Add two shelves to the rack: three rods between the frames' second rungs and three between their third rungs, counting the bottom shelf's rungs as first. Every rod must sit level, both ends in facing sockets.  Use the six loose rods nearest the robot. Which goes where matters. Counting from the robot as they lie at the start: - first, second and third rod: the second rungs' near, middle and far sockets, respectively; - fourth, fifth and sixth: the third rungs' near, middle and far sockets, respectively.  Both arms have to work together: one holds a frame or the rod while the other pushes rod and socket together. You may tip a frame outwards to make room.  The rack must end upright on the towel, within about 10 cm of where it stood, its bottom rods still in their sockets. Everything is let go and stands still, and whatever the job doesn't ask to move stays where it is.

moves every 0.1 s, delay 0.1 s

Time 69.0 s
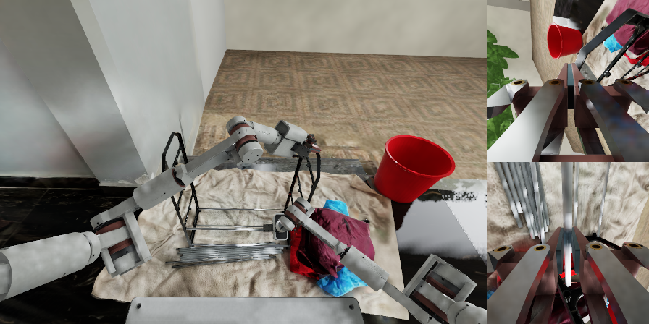C544 R532720371503590543500457590009e599644283 L556618383573555540451583475000e427613316 E500545

R500500497 L499505500
L499504499
L498504499
L499504499
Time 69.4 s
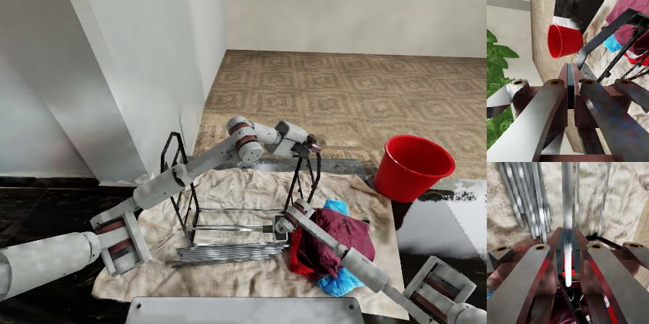C544 R532720370503590543501457590009e599644283 L556618383573555540451583475000e428613316 E500545

L499504500
L499504499
L499504499
L499504500
L499505499
L499504499
L499504499
L499504499
L499504499
L499504500
R500495501 L499504500
R500490502 L499505499
R499492501 L499505499
R500497501 L499504499
L498504500
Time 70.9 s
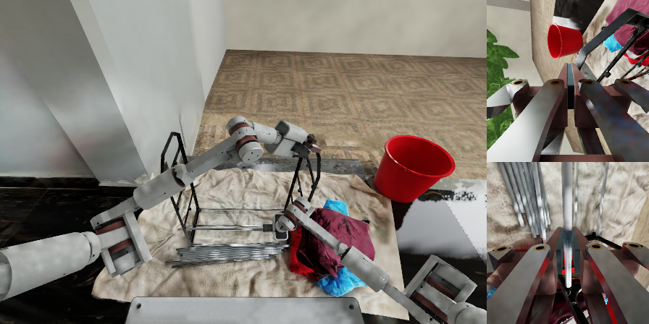C544 R532718370503591542500458591009e599644283 L557618383573555540451583475000e428613316 E500545

L499504500
L499504499
L499505499
L499504499
L499504499
L498504500
L499504500
L499504499
L499504499
L499504499
R500500498 L499504499
R500499497 L498505500
R500498496 L499505499
R500499498 L499504499
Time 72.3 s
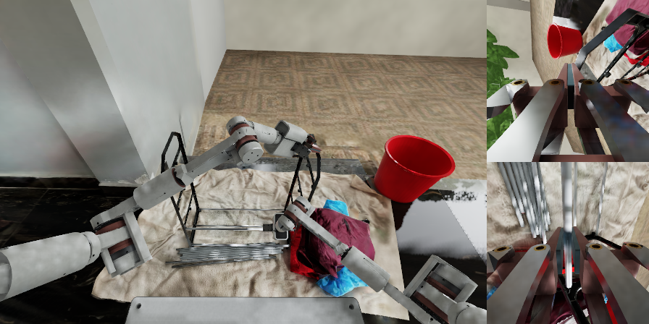C544 R532717369503590543501457590009e600644283 L556618383573555540451583475000e427613316 E500545

R501500499 L499504499
L499504500
L499504499
L499504499
L499504500
L499505500
L499504499
L499504499
L499504499
L498504499
L498504500
L499505500
L499505499
R500499501 L499504499
R500499502 L499504499
R502499501 L499504499
R503500500 L499504500
R504501499 L499504500
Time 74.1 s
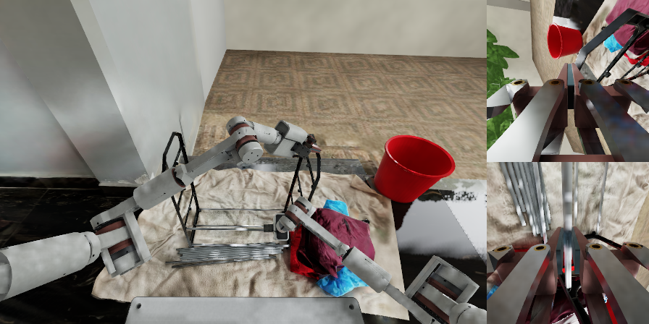C544 R533717369503590543500457590009e600644282 L556618383573555540451583475000e427613316 E500545

R504501499 L499504499
R502500500 L499504499
L499504499
L499504500
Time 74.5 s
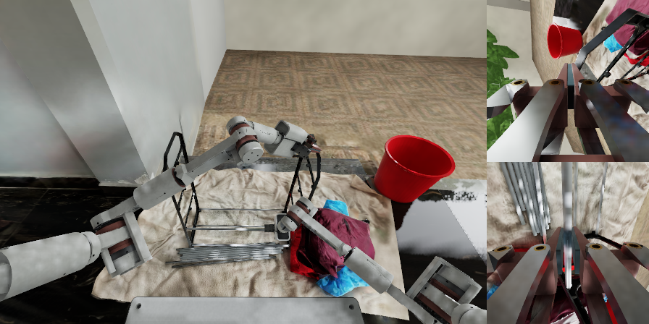C544 R533717369503590543500457590009e601644282 L556618383573555540451583475000e428613316 E500545

L499504500
L499505499
L498504499
L498504499
L499504499
L499504500
L499504500
L499504499
L499505499
L499504499
R499500499 L499504499
R497500499 L499504500
R496501499 L499504500
R497501501 L499504499
R498501502 L499504499
R499501503 L499504499
R501501501 L499504500
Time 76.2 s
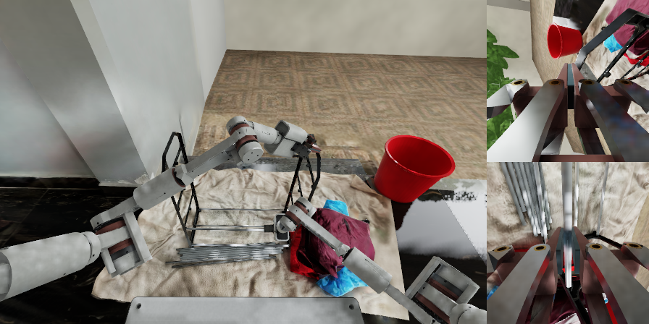C544 R532717369503591542501458591009e600644282 L556618383573555540451583475000e428613316 E500545

R502500499 L499504500
R503501499 L499504499
R503501499 L499505499
R502501499 L499504499
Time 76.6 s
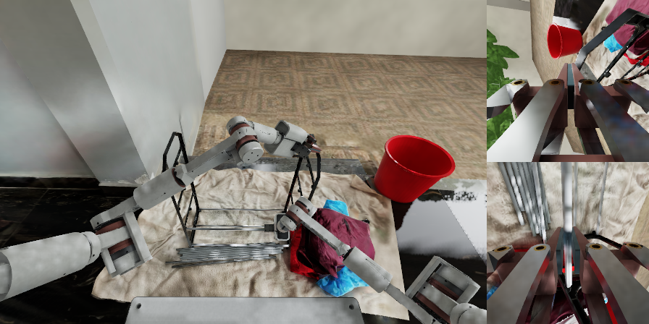C544 R533717370502590543501457590009e601644282 L557618383573555540451583475000e428613316 E500545

L498504499
L499504500
L499504500
L499504499
L499505499
L499505499
L499504500
L499504500
L498504499
L498504499
L499504500
L499504500
R500499500 L499504499
R501498499 L499504499
R502499499 L499504500
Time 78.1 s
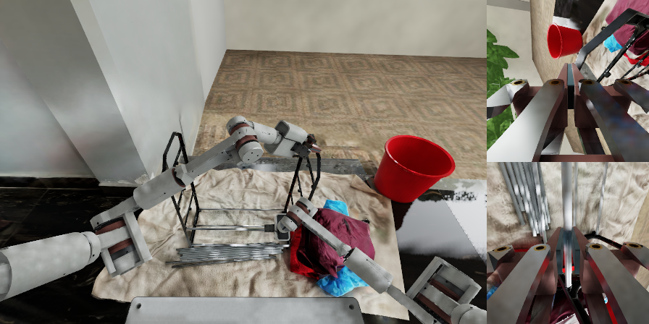C544 R533717369502590543501457590009e601644282 L556618383573555540451583475000e427613316 E500545

R502500500 L499505499
R502499500 L499505499
R501498499 L499504499
L498504500
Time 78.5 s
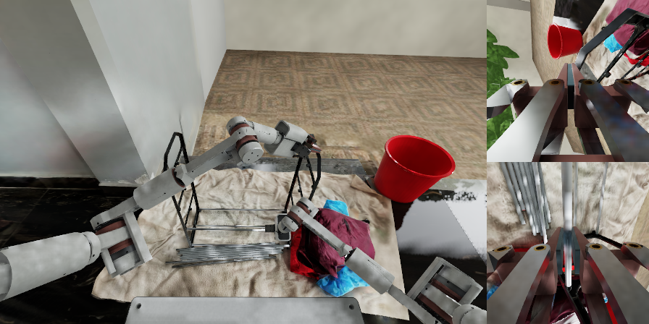C544 R534717369502590543501457590009e602644282 L557618383573555540451583475000e428613316 E500545

L498504500
L499504499
L499504499
L499504499
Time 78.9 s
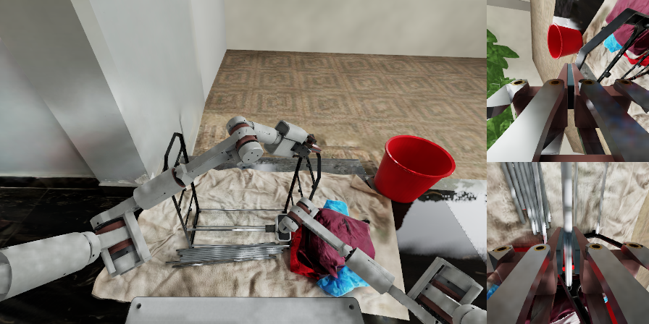C544 R534717369503590543501457590009e602644282 L556618383573555540451583475000e427613316 E500545

L499505500
L499504500
L499504499
L498504499
L499504500
L499505500
L499504499
L498504499
L496504500500500501509
L495504500
L495504500
L495505499
L495505499
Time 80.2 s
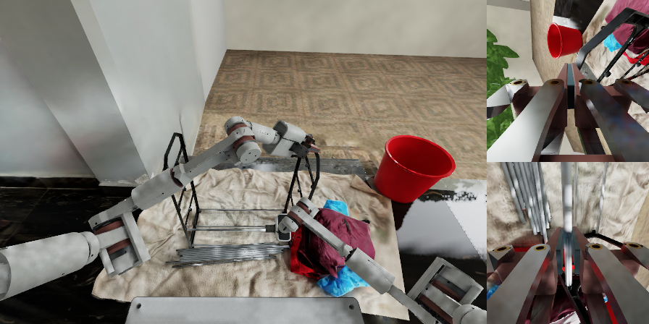C544 R534717369503590543501457590009e602644282 L555618383573555540451583475000e426614316 E500545

L495505500
L494504500
L494504500
L496505500
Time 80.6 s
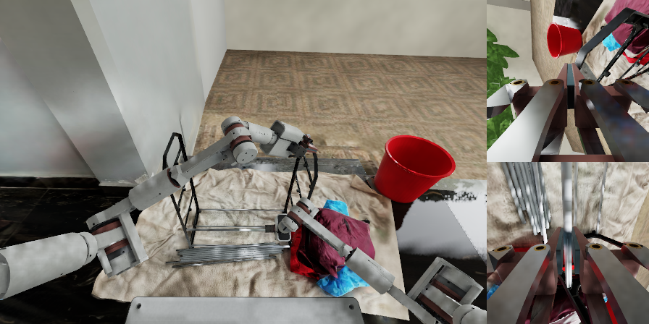C544 R533717369502590543500457590009e602644282 L553618383573555540451583475000e425614316 E500545

R499500500 L496505500
L495504499
R498500499 L494504499
R498501499 L495504500e500505496
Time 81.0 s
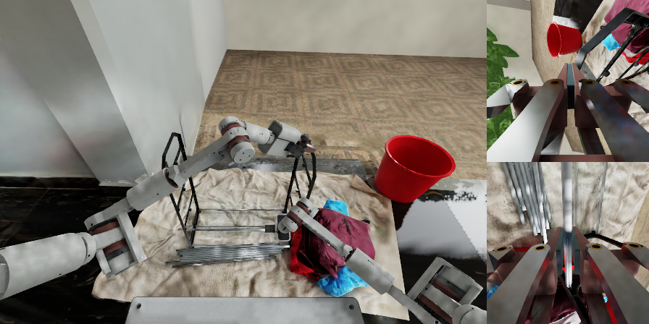C544 R533717369502590543500457590009e602644282 L552618383573555540451583475000e424615315 E500545

R498501499 L496505500e501505496
L498505499
L498504500
L498504500
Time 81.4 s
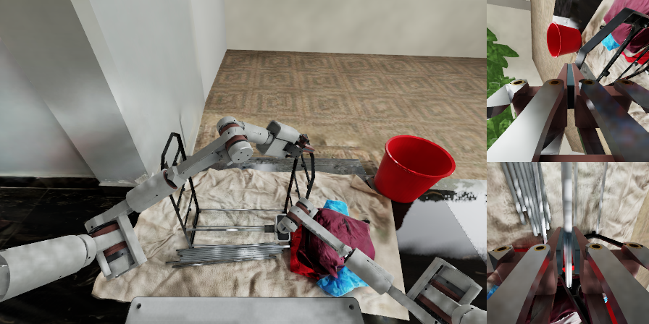C544 R533717369503590543501457590009e601644282 L551618383573555540451583474000e424615315 E500545

L498504500
L499504499
L499504499
L498505500
L499504500
L499504500
L498505499
L499504499
L499504500
L499504500
R499500500 L498504500
L498505500
R499500501 L499505500
L499504499
R499501501 L498504499
R499501502 L498504500
L499504500
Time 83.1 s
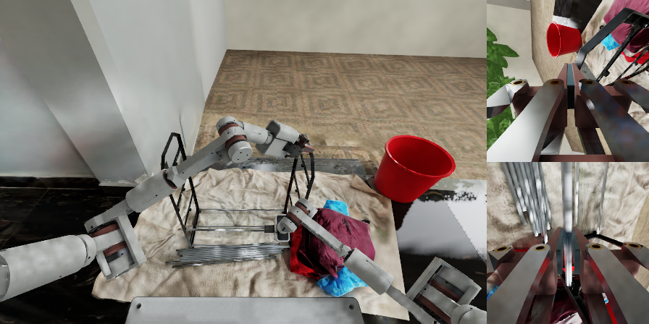C544 R533718369503590542501457591009e601644282 L551618383573555540451583474000e424615315 E500545

R499501501 L499505499
R499501502 L499505500
R499500502 L499504500
L499504499
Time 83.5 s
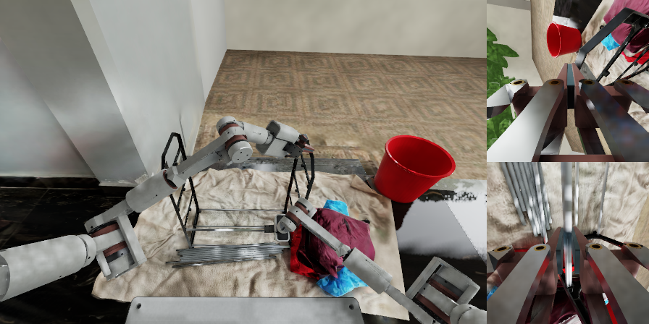C544 R533718369503591542501458591009e601644282 L551618383573555540451583474000e424615315 E500545

L498504499
L498504500
L499504500
L499505500
L499505500
L499504499
L498504499
L499504500
L499504500
L499505499
L499504499
L498504500
R502500500 L499504500
R503500501 L499505499
R504500501 L499505499
R503500500 L499504500
R502499499 L498504500
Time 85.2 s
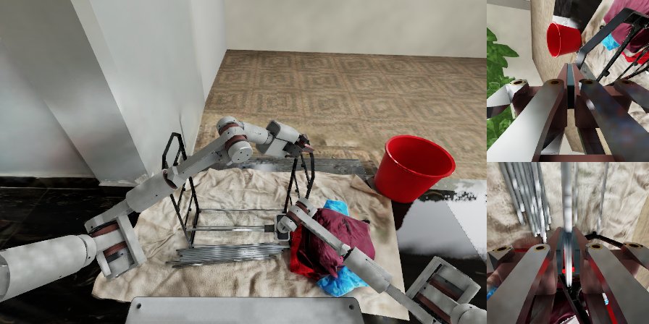C544 R533718369502590543501457590009e601644282 L551618383573555540451583474000e424615315 E500545

L498504499
L499504500
R501500499 L499505500
L499505499
R501499499 L498504500
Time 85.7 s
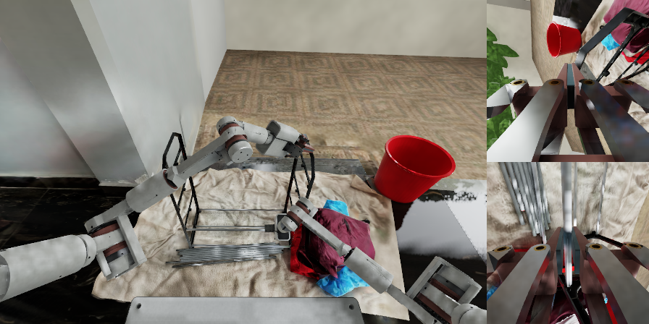C544 R533717369502590543500457590009e601644282 L551618383573555540451583474000e424615315 E500545

L498504500
R501500498 L499504499
R501500498 L499505499
R500500499 L499505500
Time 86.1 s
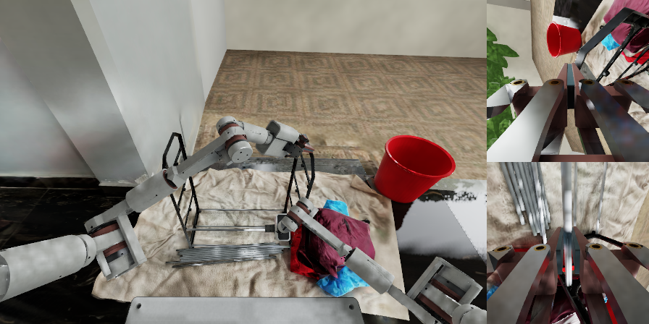C544 R533717369502590543501457590009e601644282 L551618383573555540451583474000e424615315 E500545

R499500500 L499504500
R499500501 L499504499
R499501501 L498504499
L498504500
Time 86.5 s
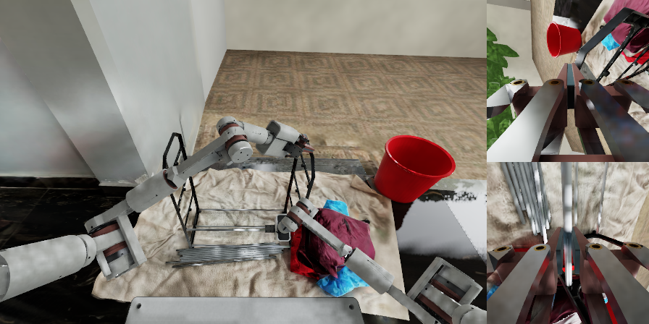C544 R534717369503590543501457590009e601644282 L551618383573555540451583474000e424615315 E500545

R499500501 L499505500
R499500501 L499504500
R498500501 L499504499
R499500501 L499504499
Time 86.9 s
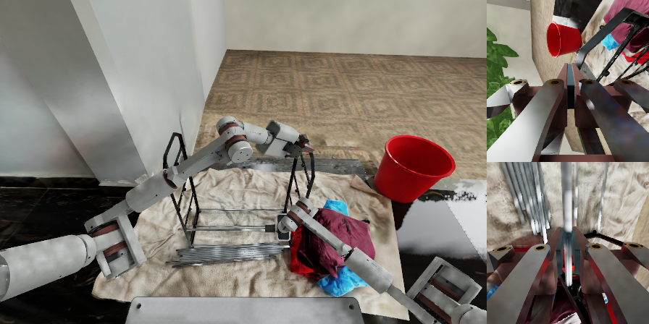C544 R533718369503591542501458591009e601644282 L551618383573555540451583474000e424615315 E500545

L499504500
L499505500
L499504499
L498504499
L498504499
L499505500
L499505500
L499504499
L499504499
L499504499
L499504500
L499505500
R500501500 L499504499
L498504499
R501501500 L498505500
R502501499 L499505500
R503502498 L499504499
R504501499 L499504499
R503500499 L499504500
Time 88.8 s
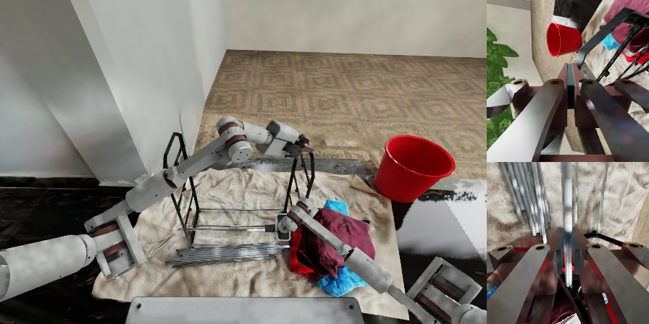C544 R534718369503590543501457590009e601644282 L551618383573555540451583474000e424615315 E500545

L499505499
R501500499 L499504499
R501499498 L499504500
R500500499 L498504500
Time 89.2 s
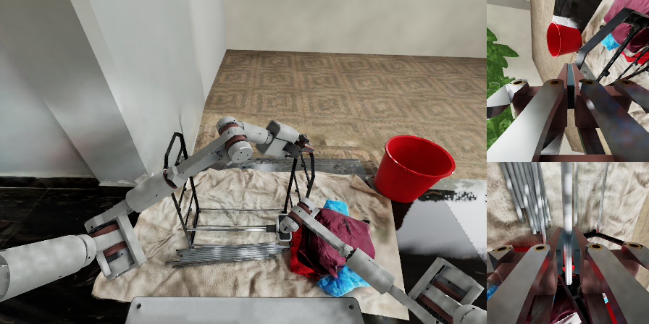C544 R535718369503590543501457590009e602644282 L551618383573555540451583474000e424615315 E500545

R500501501 L499504499
L499504499
R499500501 L499504500
R499501501 L499505500
R499501501 L498505499
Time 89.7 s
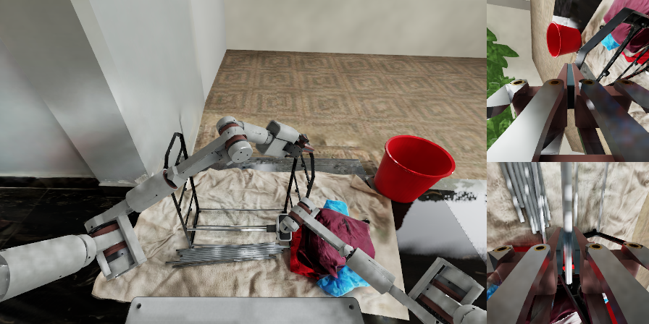C544 R535718369503590543501457590009e602644282 L551618383573555540451583474000e424615315 E500545

R498500501 L498504499
L499504500
L499504500
L499504499
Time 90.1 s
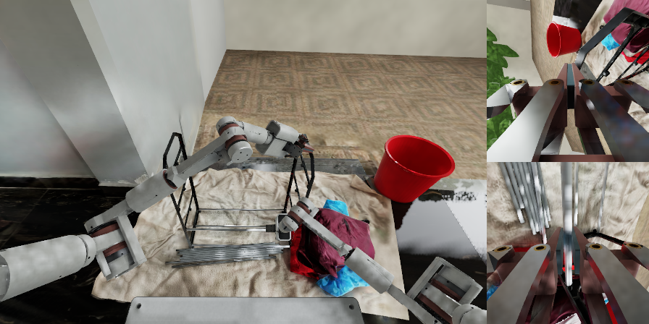C544 R534718370503591542501458591009e601644282 L551618383573555540451583474000e424616315 E500545

L499505499
L499504500
L499504500
L499504499
L499504499
L498505500
L498505500
L499504499
L499504499
L499504499
L499504499
R500501500 L499505500
R500502501 L499505500
R500502501 L499504499
R500502500 L499504499
L499504499
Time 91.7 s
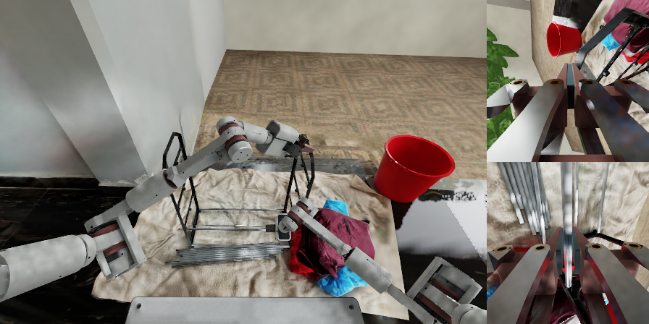C544 R534719370503590543501457590009e601644282 L551618384573555540451583474000e424615315 E500545

L498504499
L499504499
L499505500
L499504500
L499504499
L499504499
L499504499
L499505500
L499505500
L499504499
L498504499
L498504500
L499504499
L499505499
R500500500500501500516 L499504500
R500500500500501500516 L499504500
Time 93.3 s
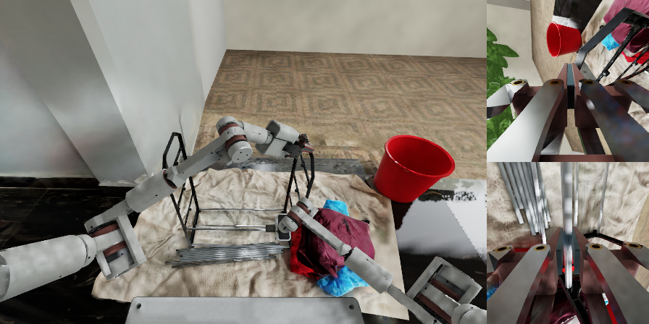C544 R534719370503590543501457590013e601644282 L551618383573555540451583474000e424615315 E500545

R499499500500500501511 L499505499
L499504499
L499504499
L499504499
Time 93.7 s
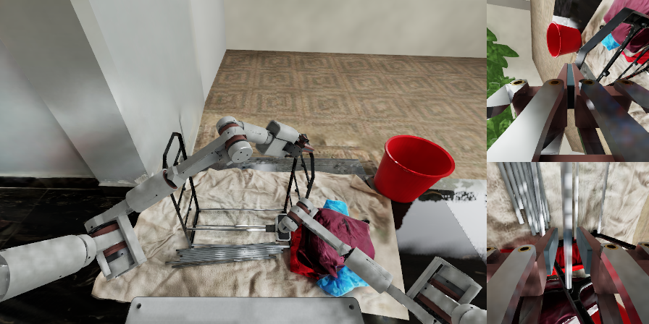C544 R534719370503590543501457590023e601644282 L551618384573555540451583474000e424615315 E500545

L499504500
L499505500
R500499499 L499505499
R500493497 L499504499
R500488495 L498504499
R499487495 L498504499
R499490496 L499505500
R500490495500500500511 L499504500
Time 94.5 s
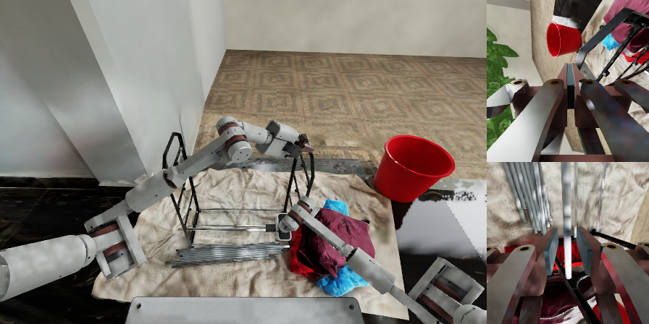C544 R534714368503590543501457590023e602644282 L551618383573555540451583474000e424616315 E500545

R500488494500500500511 L499504499
R499487495500500500508 L499504499
R500487495 L499505500
R500489495 L499504500
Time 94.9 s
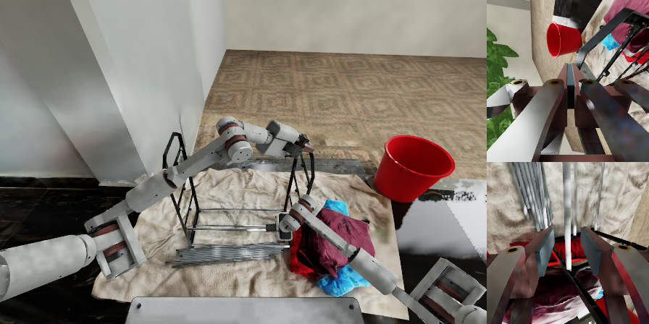C544 R534709365503591542501458591034e603644282 L551618383573555540451583474000e424615315 E500545

R500495498 L499504499
L498505499
L498505499
L499504499
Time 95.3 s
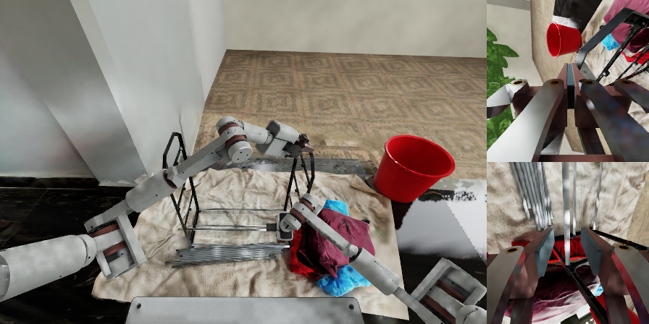C544 R534708365503590542501457591034e604644281 L551618383573555540451583474000e424615315 E500545

L499504500
L499505500
L499504499
L499504499
L499504500
L499504500
L499505499
L498505499
L499504499
R500499499501501501500e501501499 L499504500
R501497499502505503500e504501496 L499504500
R503495498504510506500e508502494 L499504499
R505492496506513509500e513503490 L499505499
R506490494506516511500e516504487 L499504500
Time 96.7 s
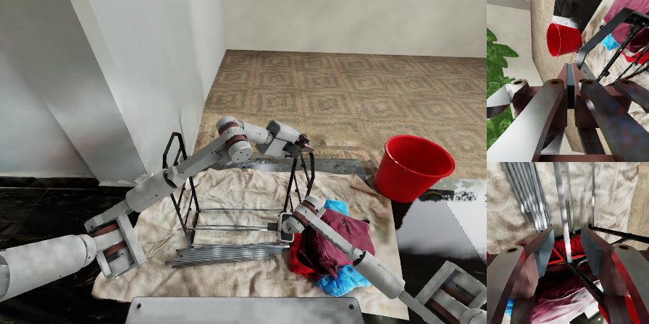C544 R535706364501588547517453587034e607645279 L551618384573555540451583474000e424615315 E500545

R506489493506518512500e517503486 L498504500
R506487492507518514500e518503485 L499505499
R506486490507517515500e520503483 L499504499
R505486488506516514500e519502484 L499504499
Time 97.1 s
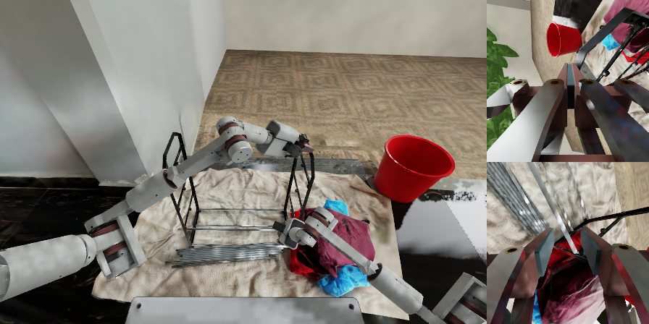C544 R537700361497583556550453573034e614646273 L551618384573555540451583474000e424615315 E500545

R504486489505515514500e516501486 L499505500
R503488490504512512500e515501487 L499505500
R503491492503508509500e511500490 L499504499
R501494495502505506500e507500494 L498504499
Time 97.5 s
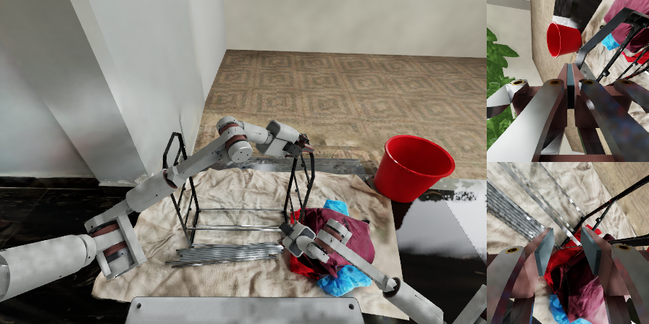C544 R538695357493578562570460559034e620647268 L551618384573555540451583474000e424615315 E500545

R500498497500502502500e503500498 L499504499
L499504499
L499505500
L499505500
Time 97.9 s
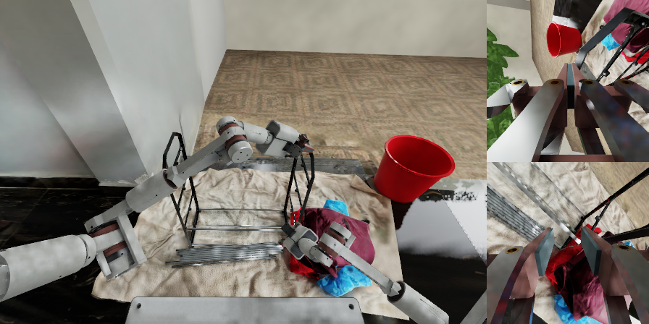C544 R538695356493578562572461558034e621647267 L551618384573555540451583474000e424615315 E500545

L499504499
L499504499
L499504499
L499504499
L499504500
L498505500
L498504499
L499504499
L499505500
L499505500
L499504499
R502500501501501501500e501500498 L499504499
R505499501502505503500e503500496 L499504499
R508499501502510506500e503501494 L499504500
R511498501503514509500e505501491 L499504500
R514497501505517511500e506502488 L498504499
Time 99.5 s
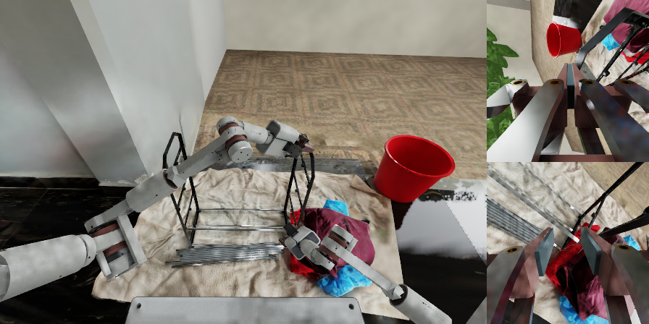C544 R541694357495575566583466545034e622647264 L551618384573555540451583474000e424615315 E500545

R515496501506518512500e507502486 L498505499
R516495501506518513500e508501485 L499505499
R516494500506517514500e508501485 L499504500
R514494499507516514500e508500486 L499504500
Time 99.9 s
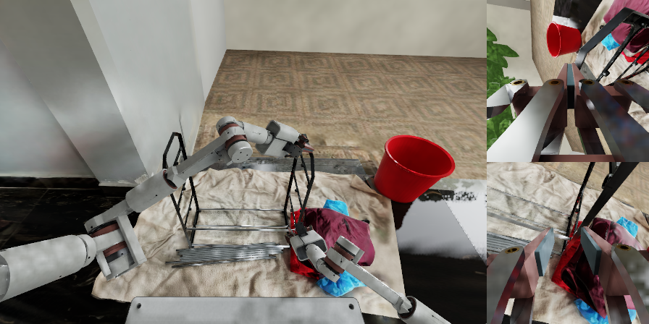C544 R548691358499568573597482517034e625648259 L551618383573555540451583474000e424616315 E500545

R513494499506515513500e507500487 L499504499
R511494498505512511500e505500489 L499504499
R508495499504508508500e505500491 L499505499
R504498499502504505500e503500495 L499505499
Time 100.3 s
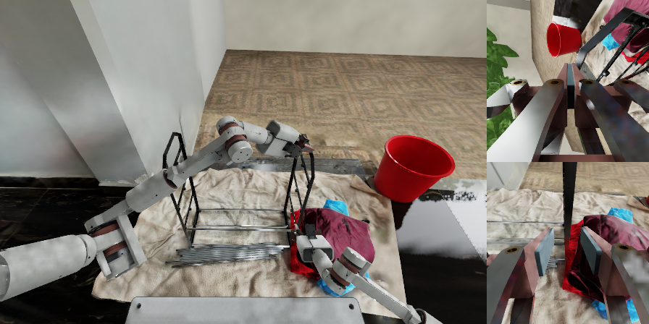C544 R552689357502562578600498498034e628648254 L551618383573555540451583474000e424615315 E500545

R502500499e501500498 L499504499
L499505500
L499504500
L498504499
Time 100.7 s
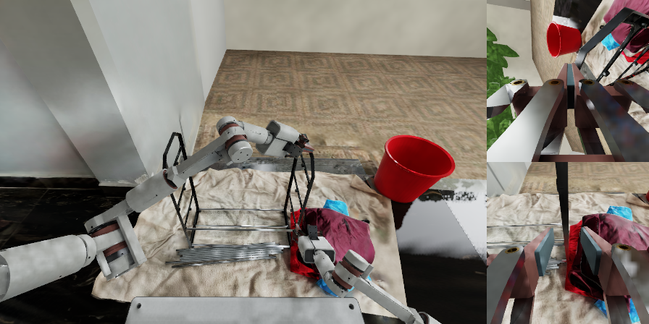C544 R553689357502562579600500497034e628648253 L551618384573555540451583474000e424615315 E500545

L498505499
L499505500
L499504500
L499504499
L499504499
L499504500
L499505499
L499504499
L498504500
L498505500
R499503505 L499505499
R499507510 L499504499
R500509511 L499504499
R500506507 L499504499
R500506507 L499504500
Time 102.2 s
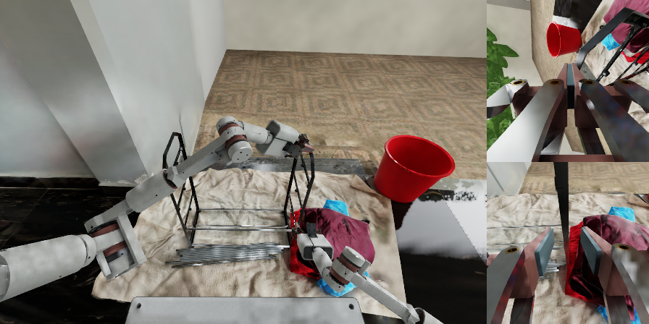C544 R553691361502561579600500497034e627648255 L551618383573555540451583474000e424615315 E500545

R499507509 L499504500
R499507509 L499504499
R499506509 L499504499
R500503505 L499505499
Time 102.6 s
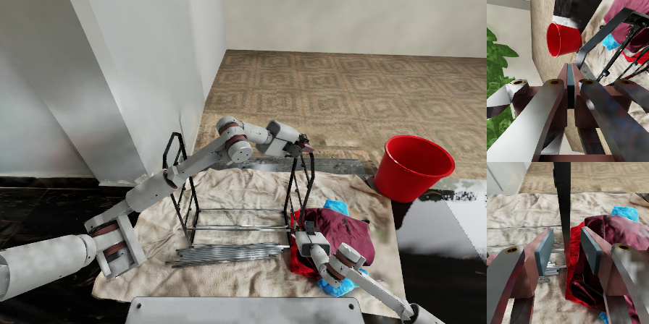C544 R552694365502561579600500497034e627648256 L551618384573555540451583474000e424615315 E500545

R500503504 L499505500
R500505506 L499504500
R500505506 L499504499
R499504505 L498505499
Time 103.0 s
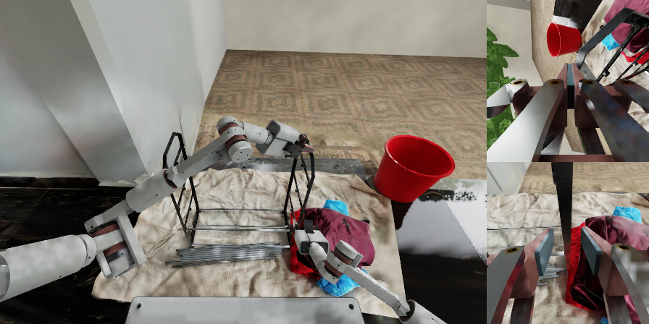C544 R552695367502561579600500497034e626648258 L551618384573555540451583474000e424615315 E500545

R499503505 L498504499
R500503505 L499504500
R500503504 L499504500
R498502503 L499504499
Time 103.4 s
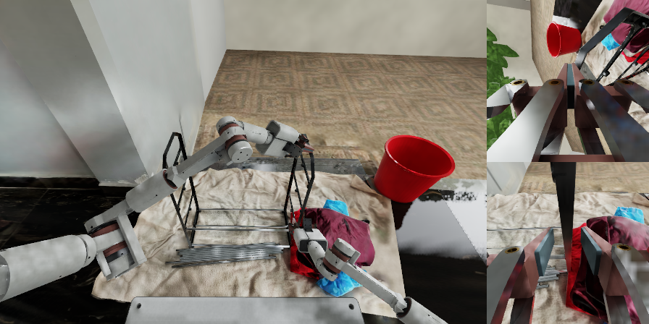C544 R552697369502561579600500497034e625648259 L551618384573555540451583474000e424615315 E500545

R497502502 L499505499
R496501501 L499504500
R497501501 L499504499
R497501502 L499504499
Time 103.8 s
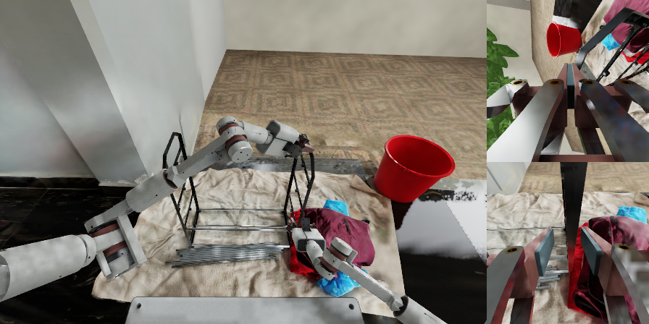C544 R551697369502561579600501497034e624648259 L551618384573555540451583474000e424615315 E500545

R496501501 L498505500
R496500501 L499505500
R496500500 L499504499
R497500500e494502497 L499504499
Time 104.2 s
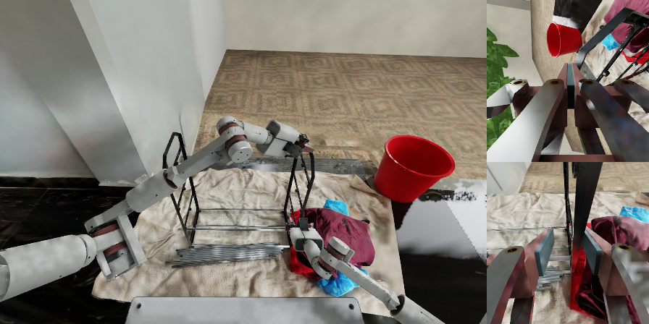C544 R550698370502561579600500497034e623648260 L551618384573555540451583474000e424615315 E500545

R497500500 L499504499
R496500500 L498504500
R496500500 L498505500
R498500500 L499504499
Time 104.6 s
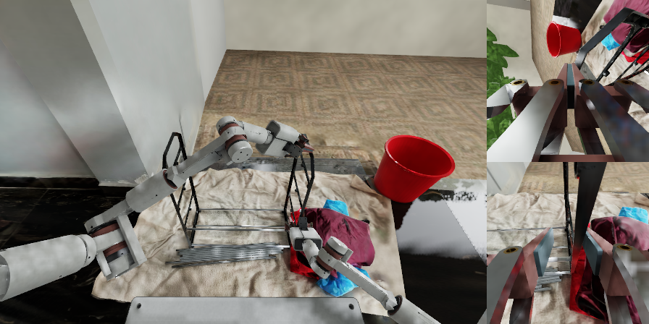C544 R549698370503561579600500496035e621649259 L551618384573555540451583474000e424615315 E500545

L499504499
L499505499
L499505499
L499504499
L499504499
L499504499
L499504499
L499505500
L499505500
L499504499
L499504499
L499504499
R498500500 L499504499
R497500500 L499504499
R497500500 L499504499
R497500500 L499505499
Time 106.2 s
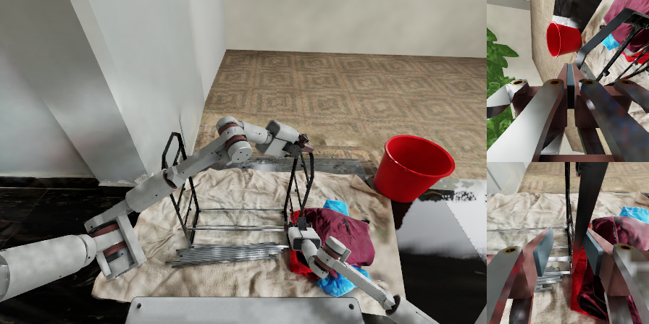C544 R548698370503561579600500496035e620649260 L551618384573555540451583475000e424616315 E500545

R498500500 L499505499
L499504499
L499504500
L499504499
L499504499
L499505499
L499505499
L499504499
L499504499
L499504500
L499505500
L499505499
L499504499
L499504499499500500490
R501500500 L499504499
R505497496 L499505499
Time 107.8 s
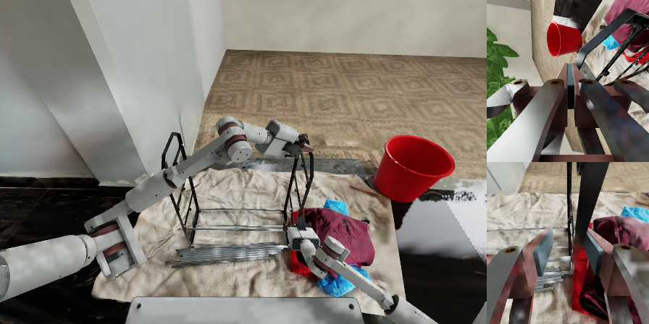C544 R548698370503561579600500496035e620649259 L551618384573555540451584474000e424616315 E500545

R508494493 L499505499
R506493490 L499504499
R502492489 L499503499
R501491489 L500503499
